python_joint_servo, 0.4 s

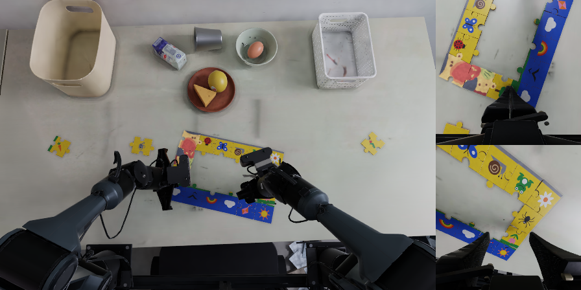R joints 41 98 -47 2 43 22, 204 -122 41, 1 2 -100, 31 -95 -1, 78. L joints -25 103 -38 -44 27 98, 229 119 15, 5 -35 -94, -100 -10 -1, 0. Camera 156 7 834, 21 -1 -98, -1 -100 0
right.servo_j([0.723, 1.713, -0.814, 0.032, 0.750, 0.380])
right.gripper.move(0.078)
left.servo_j([-0.440, 1.791, -0.658, -0.764, 0.471, 1.704])
left.gripper.move(0.000)

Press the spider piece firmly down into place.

right.servo_j([0.636, 1.735, -0.853, 0.023, 0.779, 0.594])
left.servo_j([-0.440, 1.804, -0.662, -0.734, 0.480, 1.687])
